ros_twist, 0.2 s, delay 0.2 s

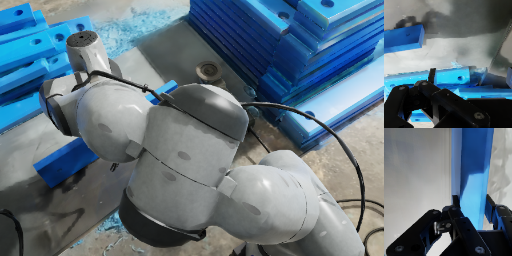R 542 -53 107, 5 0 -100, 99 15 5, 34. L 343 316 365, 46 -1 -89, 3 100 1, 88. Camera -86 37 937, 48 -29 -83, -52 -86 0

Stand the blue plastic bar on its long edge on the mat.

right_twist: {linear: {x: -0.002, y: 0.002, z: -0.002}, angular: {x: 0.00, y: 0.00, z: 0.00}}
right_gripper: {position: 0.000}
left_twist: {linear: {x: 0.000, y: 0.000, z: 0.000}, angular: {x: 0.00, y: 0.00, z: 0.00}}
left_gripper: {position: 0.088}
